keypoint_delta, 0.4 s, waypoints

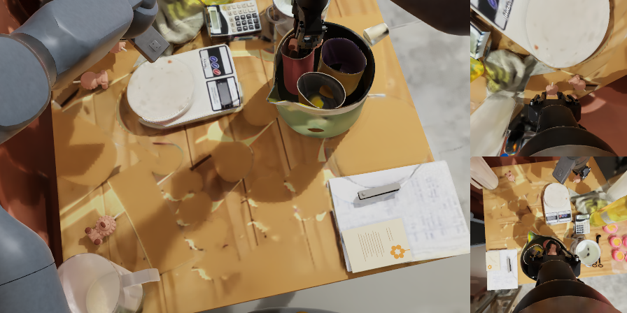R 20 698 435, -13 99 -1, -9 0 100, 33. L -372 822 561, -44 82 36, -64 0 -77, 36. Camera 856, -12 94 33, 99 13 0

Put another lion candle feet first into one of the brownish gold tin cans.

R486460443496505583472462579 L564438481528517493520517478
